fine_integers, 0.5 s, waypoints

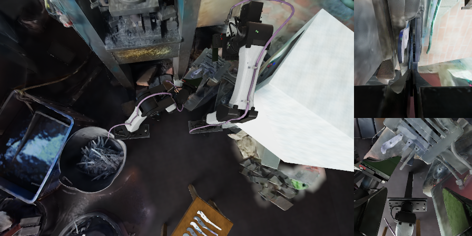R 273 -270 750, 44 2 -90, 0 -100 -2, 87. L 274 -206 544, 84 -55 -3, 2 -2 100, 3. Camera -82 0 1335, 16 -6 -98, -9 -100 5
27334,-26975,75010,-30442,-8,-7023,8700,27422,-20617,54420,14593,7770,7727,345

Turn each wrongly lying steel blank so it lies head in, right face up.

28270,-26372,73878,-30530,2892,-7345,7658,27347,-20681,54267,14698,7805,7643,3646
